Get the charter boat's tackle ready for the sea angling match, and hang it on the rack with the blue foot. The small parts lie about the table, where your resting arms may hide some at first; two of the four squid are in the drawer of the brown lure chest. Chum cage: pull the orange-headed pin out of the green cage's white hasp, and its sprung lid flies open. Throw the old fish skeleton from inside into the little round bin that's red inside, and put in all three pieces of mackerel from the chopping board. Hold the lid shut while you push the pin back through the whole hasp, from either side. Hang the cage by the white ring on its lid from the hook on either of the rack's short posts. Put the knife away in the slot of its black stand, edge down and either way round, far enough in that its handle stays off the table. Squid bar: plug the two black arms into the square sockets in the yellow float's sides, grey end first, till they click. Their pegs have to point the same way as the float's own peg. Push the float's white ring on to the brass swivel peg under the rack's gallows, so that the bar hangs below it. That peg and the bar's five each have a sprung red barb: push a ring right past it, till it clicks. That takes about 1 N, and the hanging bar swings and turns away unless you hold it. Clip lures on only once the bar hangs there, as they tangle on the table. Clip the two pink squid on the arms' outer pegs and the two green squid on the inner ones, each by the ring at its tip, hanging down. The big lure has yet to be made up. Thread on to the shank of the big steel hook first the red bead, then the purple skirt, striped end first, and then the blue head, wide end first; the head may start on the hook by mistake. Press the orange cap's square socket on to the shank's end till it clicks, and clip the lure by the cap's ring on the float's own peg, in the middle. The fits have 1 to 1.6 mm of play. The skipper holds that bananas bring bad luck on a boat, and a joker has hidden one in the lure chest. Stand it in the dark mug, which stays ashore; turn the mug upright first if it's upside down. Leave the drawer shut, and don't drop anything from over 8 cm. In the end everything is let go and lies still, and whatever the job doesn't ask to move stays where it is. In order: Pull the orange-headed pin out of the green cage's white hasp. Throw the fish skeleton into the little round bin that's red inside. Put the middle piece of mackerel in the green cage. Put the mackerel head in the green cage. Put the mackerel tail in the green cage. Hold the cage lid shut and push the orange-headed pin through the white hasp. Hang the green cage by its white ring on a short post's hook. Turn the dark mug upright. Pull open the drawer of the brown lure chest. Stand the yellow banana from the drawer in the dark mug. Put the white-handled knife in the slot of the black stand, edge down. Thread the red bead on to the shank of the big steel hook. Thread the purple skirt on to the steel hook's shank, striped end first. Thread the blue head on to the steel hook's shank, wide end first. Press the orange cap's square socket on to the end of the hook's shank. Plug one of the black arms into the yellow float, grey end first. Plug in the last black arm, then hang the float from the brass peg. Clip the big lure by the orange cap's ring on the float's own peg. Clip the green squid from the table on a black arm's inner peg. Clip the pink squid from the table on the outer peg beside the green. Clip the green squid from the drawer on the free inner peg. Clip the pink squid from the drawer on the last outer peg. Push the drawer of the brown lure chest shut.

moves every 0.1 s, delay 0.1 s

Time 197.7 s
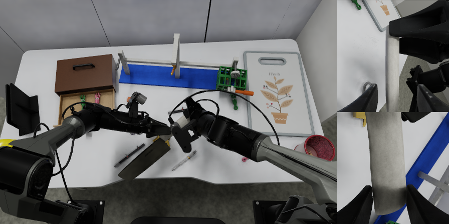C566 R510670320470583547450445567035 L495670310593536494528418450043

R494502502499500504490 L507508499500499501460
R493501501500500503490 L502506500500499501460
R493501501500501504490 L499504500500499501474
R493501501499501504490 L500500497499500499485
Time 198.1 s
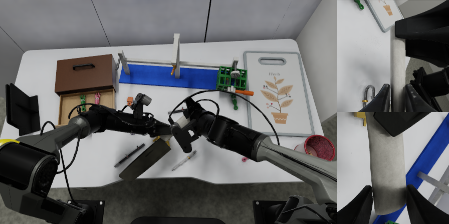C566 R510670320470583546449445566035 L496672311593537496530419450016

R494502501499501504490 L500500497499500500485
R494502501499501504490 L500500497499500500485
R493501501499501504490 L500500497
R493501501499501504490 L500500497
R493501501499501504490 L500500497
R493501501499501504490 L500500497
R493501501499501504490 L500500497
R494501501500501504490 L500500498
R494501501500501504490
R495500502500501504490
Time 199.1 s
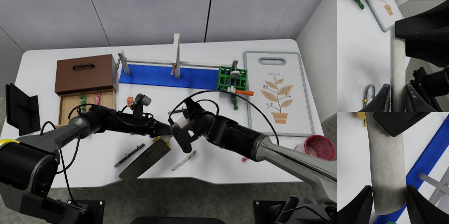C566 R510671320470584546449445566035 L496673311593537496530419450016

R495499502500501504490 L501499498
R495499502500501503490 L501498499
R495499501500501503490 L501498499
R495499502500501503490 L501498498
R495499501500501503490 L501498498
R495498501500501503490 L501498499
R495499501500501503490 L501498498
R495499502500501503490 L501498498
R495498502500501503490 L501498498
R495498502500501503490 L501498499
R495498501500501503490 L501498498
R495498501500501503490 L501498498
R495498501500501503490 L501498498
R495498502500501503490 L501498499
R495498502500501503490 L501498499
R496498501500501503490 L501498498
R495498501500501503490 L501498498
R495498501500501503490 L501498499
R496498502500501503490 L501498499
R498500501500501501490 L501498499
R501501500500500499490 L501498498
R501501500500501500521 L501498498
R501501500500501500521 L501498499
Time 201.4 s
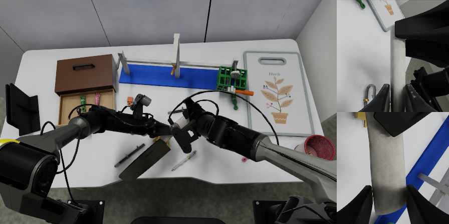C566 R510671320470583546449445566038 L496673311593537496530419450016

R501501500500500500517 L501498499
R503502499 L499498501
R504503499500498496500 L498498502
R504503499500498496500 L498498502
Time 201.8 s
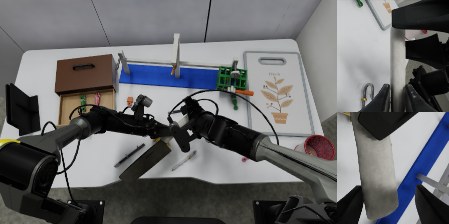C566 R509671320468582547452443567055 L497673310593537495530419450016

R504503499500498496500 L499498502
R504503499500498496500 L498498502
R504503499500498496500 L498498502
R508493493500498496500 L498498502
R512483488500499496500 L498498502
R515475484500499497500 L499498502
R515472481 L499498503
R514477483 L499498503
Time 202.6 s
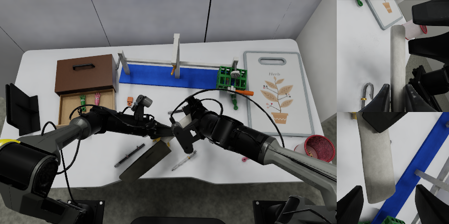C566 R511663317468582547452443567055 L497673310593537494530418450016

R512483486 L499499503
R509491491499500497500 L499498503
R507497494 L499498503
R506500496 L499499503
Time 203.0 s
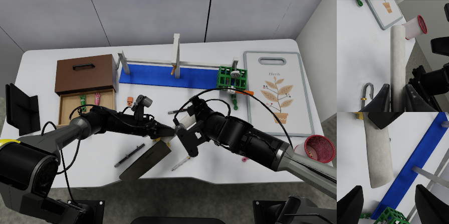C566 R513659314469583547451444567055 L497673310593537494530418450016

R505501496 L499499503
R505501496 L499498503
R504501497 L499499503
R505501497 L499499503
R505501497 L499498503
R505501497 L499498503
R505501497 L499499503
R505501497 L499499503
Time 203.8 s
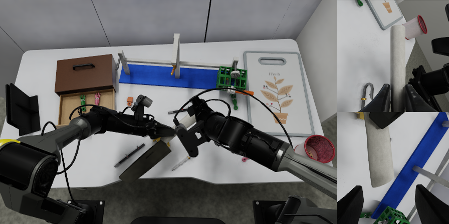C566 R513659314469583547451444567055 L497673310593537494530418450016

R504501497 L499498503
R502502498 L499498503
R502502498 L499499503
R501502499 L499499503
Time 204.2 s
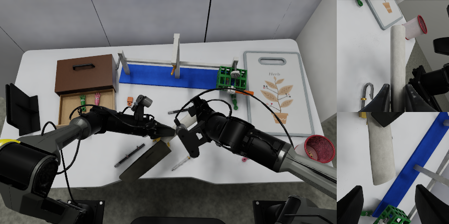C566 R514659313470583546450445567055 L497673310593537494530418450016

R501502499 L499498503
R501502499 L499498503
R501502499 L499499503
R501502499 L499498503
R501502499 L499498503
R501502499 L499499503
R501502499 L499499503
L499499503
L499498503
L499498503
L499499502
L499499503
R511499499499509506500 L485496508502496502490
R523498498498517512500 L472494513502493505490
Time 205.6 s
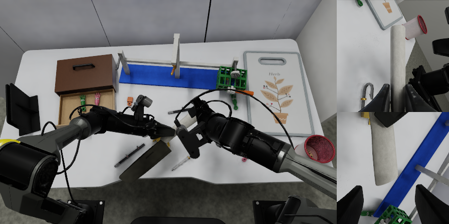C566 R515659313470584546451445568055 L496673310593537495530419450016

R537497497497530522500 L453491519503489509490
R546494499498539528500 L440490523504486512490
R552493500498544531500 L433490525504484514490
R553492500498546532500 L430491525504484515490
